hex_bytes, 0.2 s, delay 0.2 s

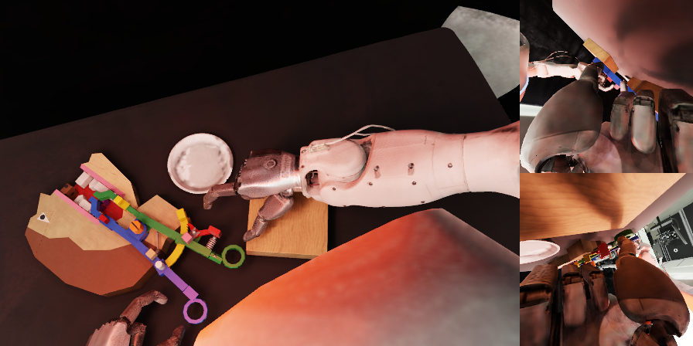R -50 733 204, -50 79 -37, 77 20 -60, 79, tips -66 -47 199, -64 -141 200, -28 -77 96, -8 -81 89, 9 -88 81. L -157 754 28, 69 56 46, -59 7 80, 48, tips -58 64 197, -56 122 198, -29 79 95, -10 81 92, 9 87 82. Camera 801, 0 93 37, 100 0 0

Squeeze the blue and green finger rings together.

8007FC7F98008008002338008008008008008008008008008008008008008008008008008008008008007CD800800800800800800800800800800800800800800800
